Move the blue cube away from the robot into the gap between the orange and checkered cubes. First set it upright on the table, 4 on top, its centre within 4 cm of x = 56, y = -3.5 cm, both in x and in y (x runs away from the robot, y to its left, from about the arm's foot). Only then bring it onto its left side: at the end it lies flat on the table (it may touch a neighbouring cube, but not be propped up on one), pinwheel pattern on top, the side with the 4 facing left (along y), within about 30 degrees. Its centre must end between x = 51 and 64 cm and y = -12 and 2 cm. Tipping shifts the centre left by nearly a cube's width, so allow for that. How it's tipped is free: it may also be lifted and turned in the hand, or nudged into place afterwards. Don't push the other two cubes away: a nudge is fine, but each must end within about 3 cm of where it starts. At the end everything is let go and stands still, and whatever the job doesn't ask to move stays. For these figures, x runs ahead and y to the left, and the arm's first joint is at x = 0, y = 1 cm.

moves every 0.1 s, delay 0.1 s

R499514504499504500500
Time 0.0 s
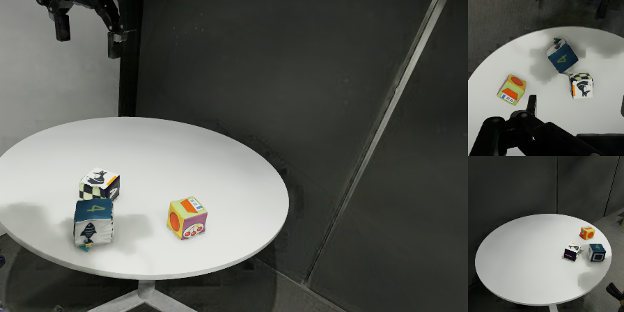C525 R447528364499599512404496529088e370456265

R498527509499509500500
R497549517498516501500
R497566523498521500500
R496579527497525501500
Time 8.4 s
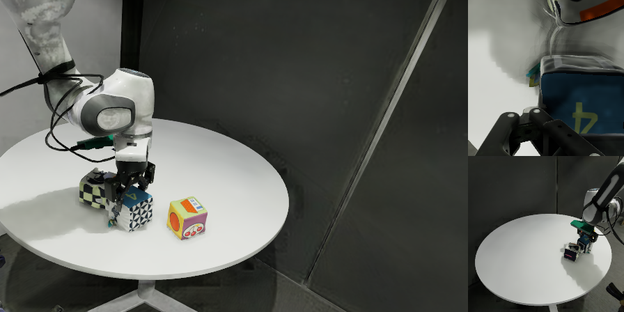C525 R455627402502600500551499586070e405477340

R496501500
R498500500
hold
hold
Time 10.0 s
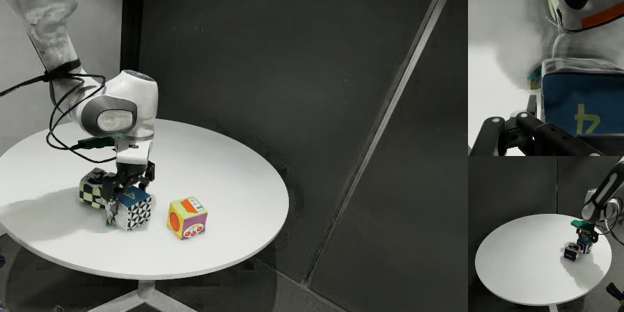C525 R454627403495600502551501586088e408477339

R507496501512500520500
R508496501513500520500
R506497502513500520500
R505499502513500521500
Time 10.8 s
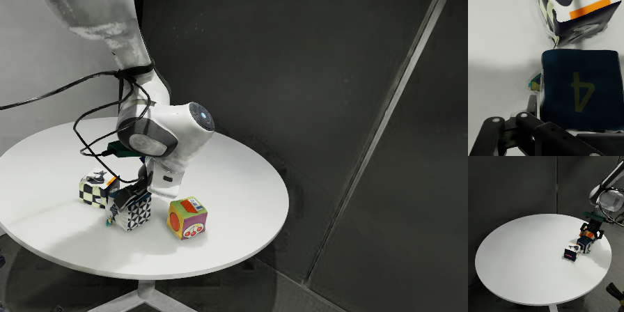C525 R456624401455585526551500586088e428481327

R501505504512500521500
R500506504511500520500
R500507504509501517500
R500508503507501515500
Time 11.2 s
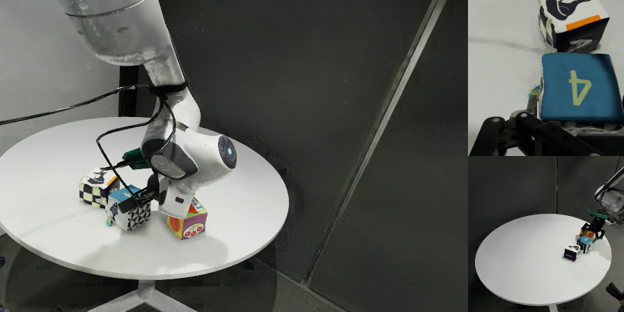C525 R456622402439570536550499586088e437488323

R499507503504501510460
R499507502501500505460
R498506502499500502460
R497505501498500501460
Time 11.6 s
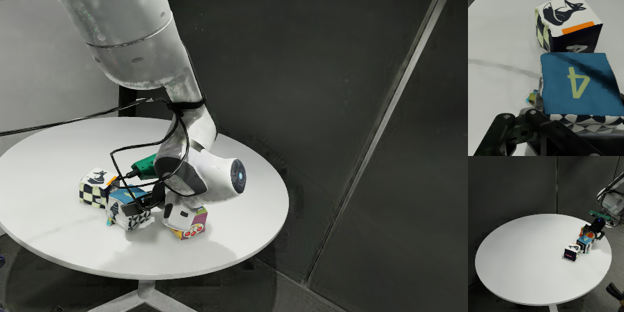C525 R457623403432561541551498586070e442493321

R497501498495500496460
R498498494492501491460
R499494493488501484460
R499490491484501478490
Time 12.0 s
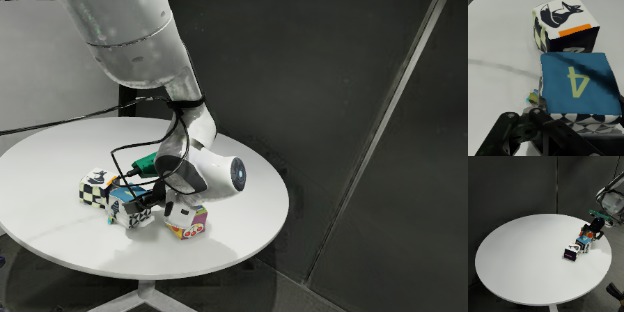C525 R457622404433562541550497586070e441492321

R497488488480501474490
R496487486479501472490
R497487484479501471490
R498489482480502471490
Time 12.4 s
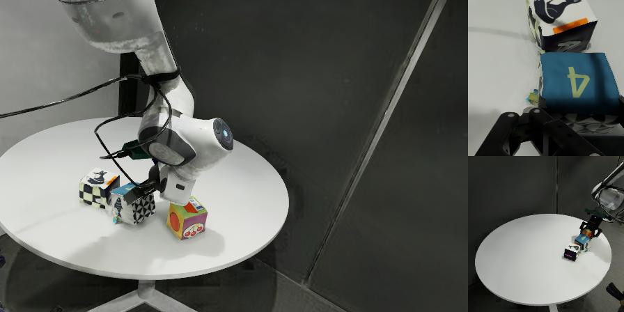C525 R457620406448579532550498587070e432484325

R500491482481502471490
R501492482481502471490
R501493483482502471490
R502494485483503471490
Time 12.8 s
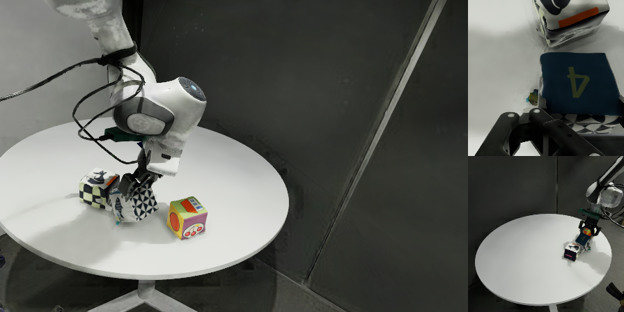C525 R457618404470594516549501587070e419477329

R502496487485503471490
R502497489486502471490
R502498491487502471490
R502499492487502472490
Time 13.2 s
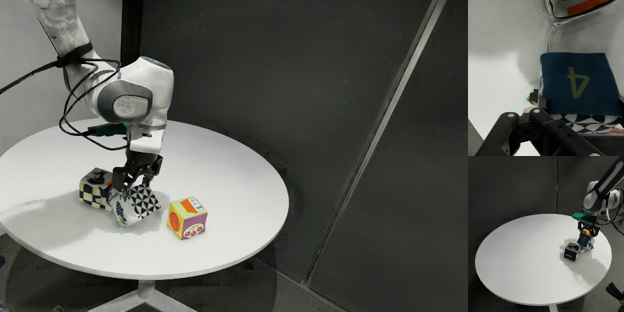C525 R458619402498600497549503587070e406474336

R502502494488502472490
R503505497489501472490
R504509499489500472490
R505511500489500473490
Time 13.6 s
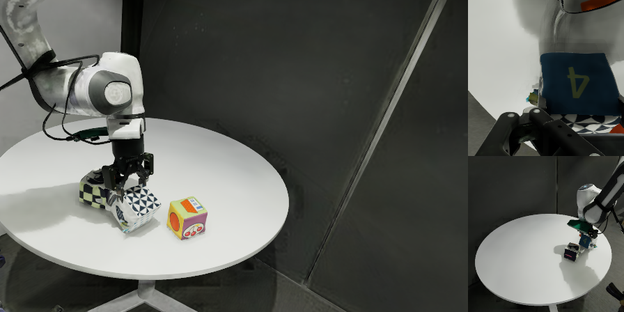C525 R457619400520597484551503586070e396475341

R505508501492500480490
R507506502493500482490
R510504503493500483490
R511505502493500483490
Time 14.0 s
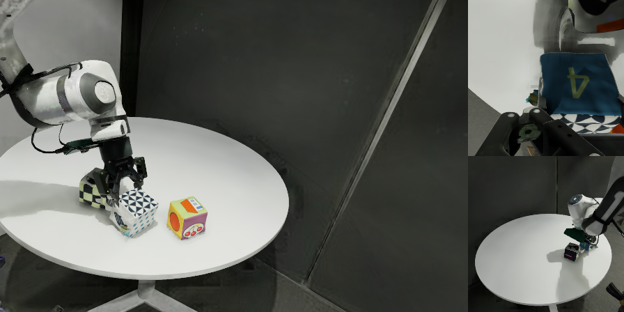C525 R457623400538589475551502586070e385481349

R509506503493500483490
R508507504494499484490
R507504505496499488490
R507502504498499491490
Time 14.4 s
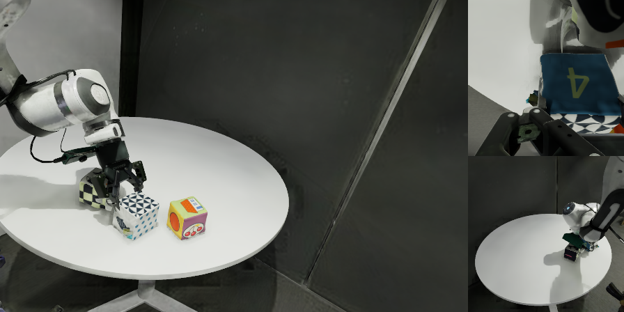C525 R457625399548582469551503586070e380486353

R507500504500499494490
R507498503500499495490
R506498503501499496490
R505498503501499496490
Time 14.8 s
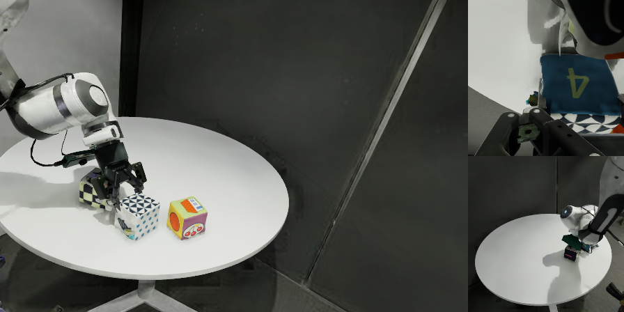C525 R458626399550580468551502586070e378488355

R503498503501499497490
R501499504
R500499504
R499499504
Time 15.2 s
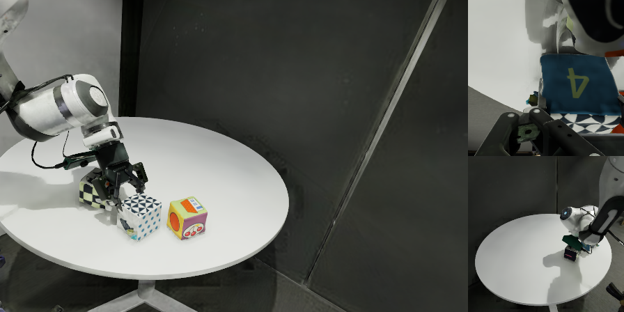C525 R459626399552579468551501586070e377488355

R499499503
R500499502
hold
hold
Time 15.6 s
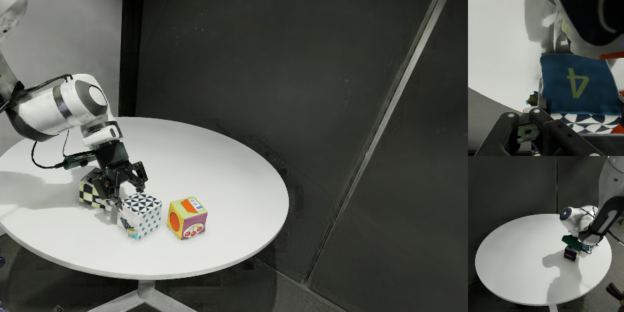C525 R459625400553579468551500586070e377488355

hold
hold
hold
R499500499500500500518
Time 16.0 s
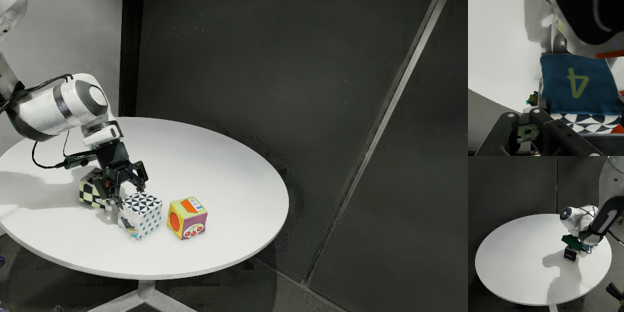C525 R459625401553579469551500586070e377488355

R499499498500500500518
R499499498500500500518
R499499498500500500512
R495492501
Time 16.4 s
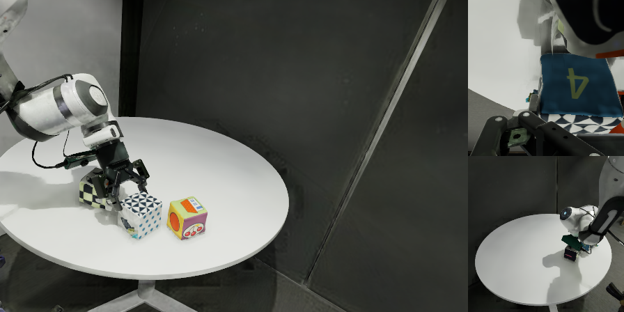C525 R459625401553579469551500586087e377488355

R491486503
R485472506
R480459508
R480446505
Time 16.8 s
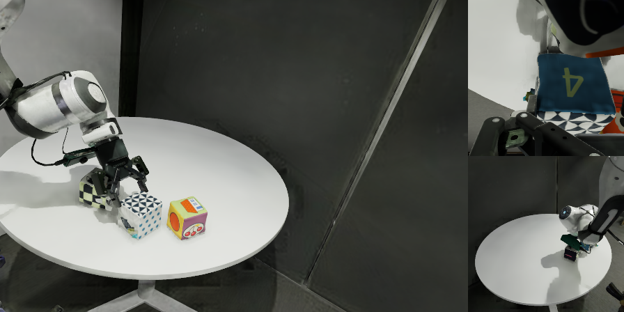C525 R458622403554579471550498587088e376486353

R480438502
R484440497498502502500
R488445493497501502500
R491462490497501503500
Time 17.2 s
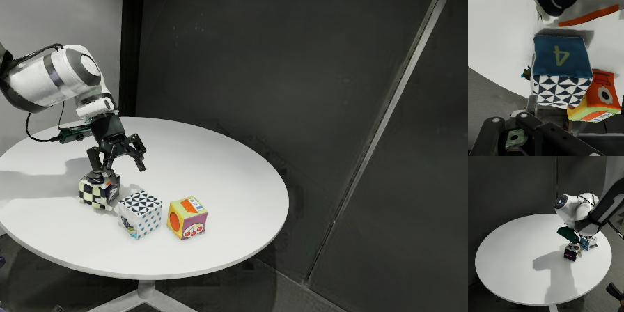C525 R454608407555578471550497586088e374479348

R493477489497500502500
R494489489497500502500
R495495489496500502500
R495496491496500502500
